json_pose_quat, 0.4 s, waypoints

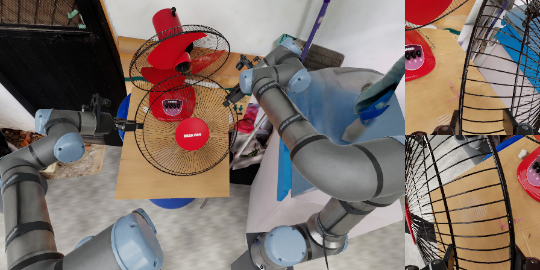R 536 -171 324, -12 69 -71, 87 -27 -41, 64. L 443 186 314, 36 -72 -59, -62 -66 43, 52. Camera -107 -34 1046, 55 -3 -83, -5 -100 0
{"right": {"position": [0.536, -0.171, 0.324], "rotation": [0.350, -0.783, -0.494, -0.143], "gripper": 0.064}, "left": {"position": [0.443, 0.186, 0.314], "rotation": [0.335, 0.859, -0.242, 0.304], "gripper": 0.052}}

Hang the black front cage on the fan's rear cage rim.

{"right": {"position": [0.596, -0.173, 0.432], "rotation": [0.239, -0.702, -0.586, -0.328], "gripper": 0.050}, "left": {"position": [0.493, 0.175, 0.387], "rotation": [0.240, 0.772, -0.295, 0.509], "gripper": 0.042}}
